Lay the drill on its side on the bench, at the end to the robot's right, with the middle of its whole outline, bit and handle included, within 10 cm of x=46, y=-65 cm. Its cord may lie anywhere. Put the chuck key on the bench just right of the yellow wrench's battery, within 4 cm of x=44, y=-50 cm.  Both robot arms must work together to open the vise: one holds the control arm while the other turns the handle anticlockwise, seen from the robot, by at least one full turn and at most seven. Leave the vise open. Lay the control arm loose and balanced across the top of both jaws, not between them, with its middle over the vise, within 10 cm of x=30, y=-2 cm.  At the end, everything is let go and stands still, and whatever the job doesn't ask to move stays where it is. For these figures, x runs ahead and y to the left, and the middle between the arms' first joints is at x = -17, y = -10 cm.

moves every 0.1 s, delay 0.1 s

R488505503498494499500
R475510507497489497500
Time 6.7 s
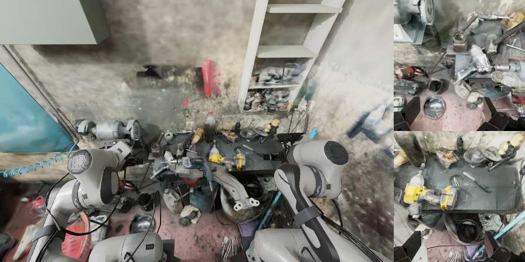C549 R594673352496586550600501505088e585630200 L415673345499587550600498505088e438630195

R451519514494478495500
R433525520492469493500
R420530525490463492500
R414532529489460491500
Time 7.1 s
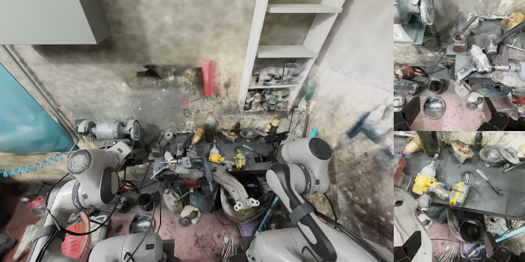C549 R581678354492589545597496525088e592625205 L415673345499587550600498505088e438630195

R412531531489459491500
R411530533488459491500
R411530535488459491500
R411531536488458491500
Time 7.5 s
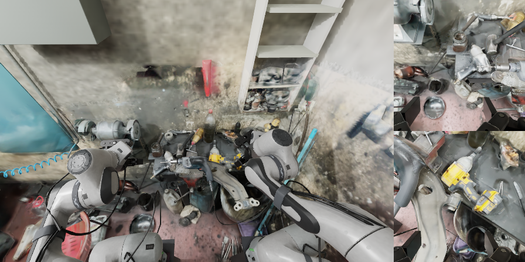C549 R555689359486594531578491562088e599613224 L415673345499587550600498505088e438630195

R411531537488458491500
R410532537487459491500
R410534537487459491500
R410535536486459490500
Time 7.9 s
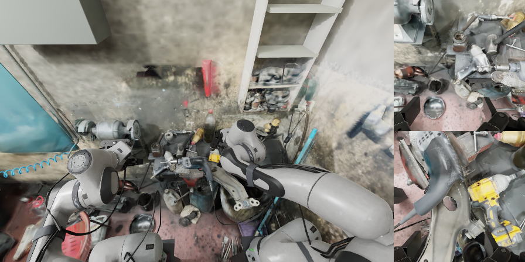C549 R530698365487598516545492589088e591603251 L415673345499587550600498505088e438630195

R412539535488464490500
R414541534490470490500
R426539530493478492500
R439534526495484492500
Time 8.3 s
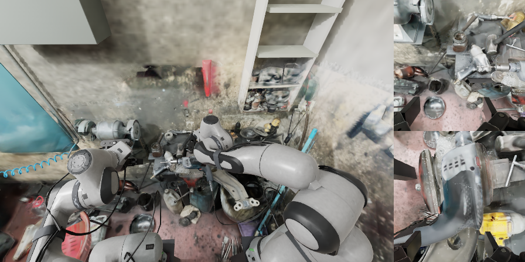C549 R504710371494600503512498599088e574604276 L415673345499587550600498505088e438630195

R463520520497490494500
R482507515499494496500
R495497510499496497500
R502492506500497498500
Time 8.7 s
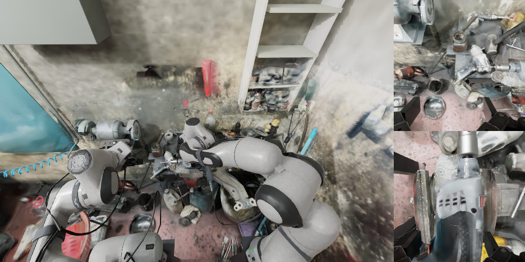C549 R491720375498600500503500600088e563609288 L415673345499587550600498505088e438630195

R503491504500498498500
R503492503
R503494502
R503497501
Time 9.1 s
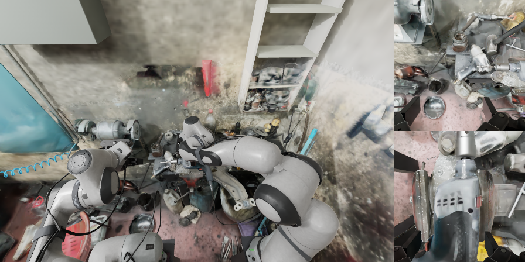C549 R491718376500600500501500600088e563609289 L415673345499587550600498505088e438630195

R502499501
hold
hold
hold
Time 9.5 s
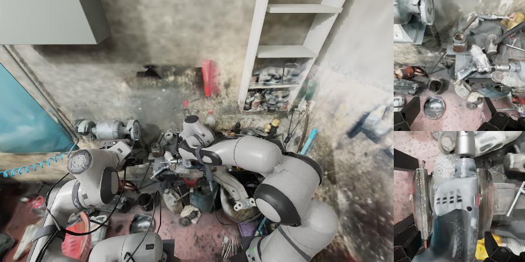C549 R492717376500600500501500600088e563609289 L415673345499587550600498505088e438630195

hold
R499511500
R499522501
R499530501
R498535501
R498536502
R498535502
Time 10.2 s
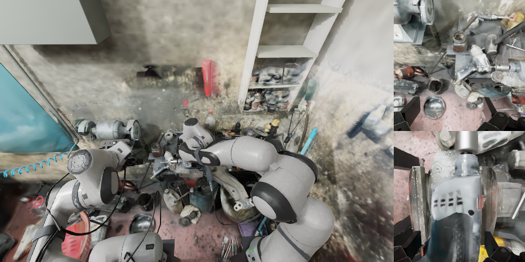C549 R492724376501600498500502600088e561611291 L415673345499587550600498505088e438630195

R498533502
R498532501
R498523501
R499515501
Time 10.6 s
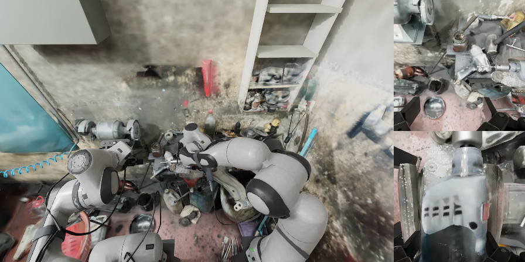C549 R492733376502600498500502600088e559613294 L415673345499587550600498505088e438630195

R498507501
R498503501
R499502501
R499502501
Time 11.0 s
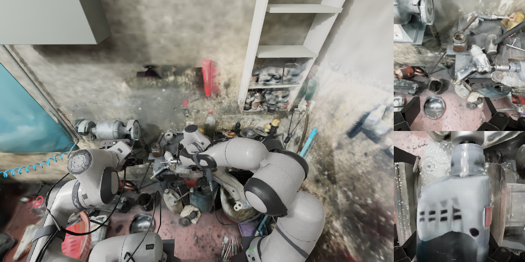C549 R492735377502600498500502600088e558613295 L415673345499587550600498505088e438630195

R500502499
R500502498
R501501498
hold
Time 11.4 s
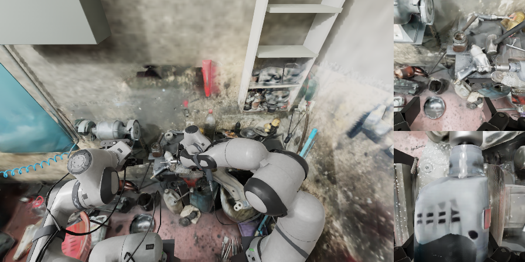C549 R491736377501600500500500600088e558613295 L415673345499587550600498505088e438630195

R500498499
R500497499
R500497499
R500498499
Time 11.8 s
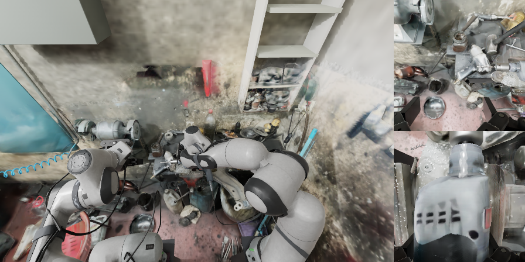C549 R492736377500600500500500600088e558613295 L415673345499587550600498505088e438630195

hold
hold
R500500499500500500460
R500500499500500500460
